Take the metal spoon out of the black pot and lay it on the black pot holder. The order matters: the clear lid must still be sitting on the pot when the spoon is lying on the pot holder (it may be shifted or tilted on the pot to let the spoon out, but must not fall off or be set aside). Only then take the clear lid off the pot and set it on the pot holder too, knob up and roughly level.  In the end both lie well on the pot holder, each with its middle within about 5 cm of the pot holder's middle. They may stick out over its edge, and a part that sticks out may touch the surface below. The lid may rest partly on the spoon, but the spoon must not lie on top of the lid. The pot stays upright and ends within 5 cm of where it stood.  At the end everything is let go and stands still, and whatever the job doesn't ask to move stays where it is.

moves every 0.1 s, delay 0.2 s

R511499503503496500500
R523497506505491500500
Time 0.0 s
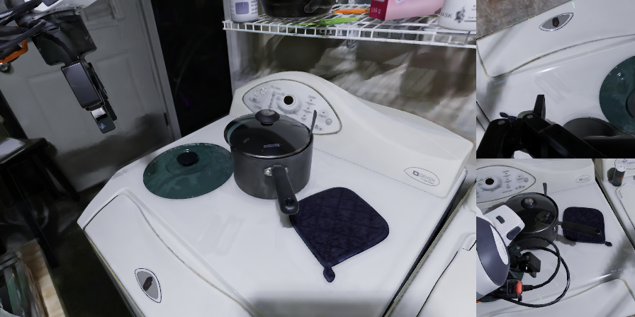C534 R441554357525595483463525589087e344474280

R537496508508486500500
R546495508510483500500
R543496506508484500500
R544497507508483499500
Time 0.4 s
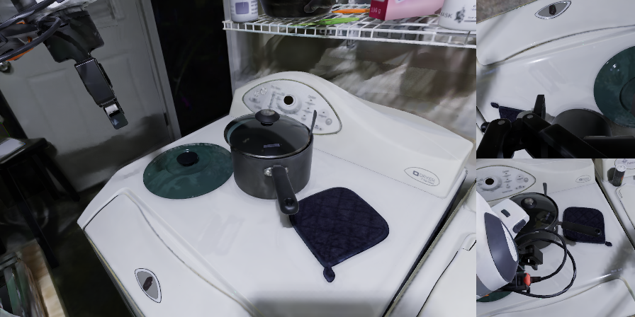C534 R449552359526596493454519587087e346473280

R546496509509482499500
R542495510508484499500
R544494510508483499493
R545494513509482500493
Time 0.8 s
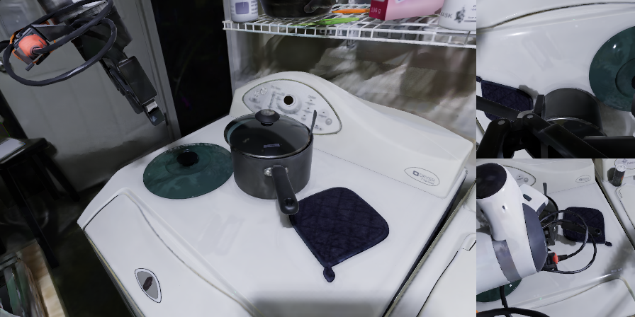C534 R461552360527596506441512580087e352470280

R541494514509483500494
R543495515510483501492
R545494516511482501492
R541494515510483500493
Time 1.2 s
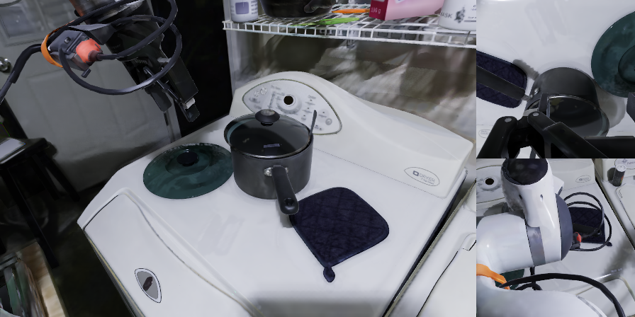C534 R473551361526595518429506570079e361468281

R544495515510483500492
R547495516510482500492
R543495516510484500494
R547496516510483499492
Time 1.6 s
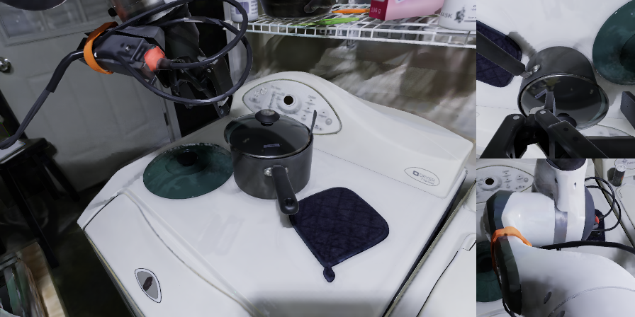C534 R484550363521593531418500557064e372465282

R550496516510482499492
R546496515509484498492
R549497515509484498492
R549498516510482499492
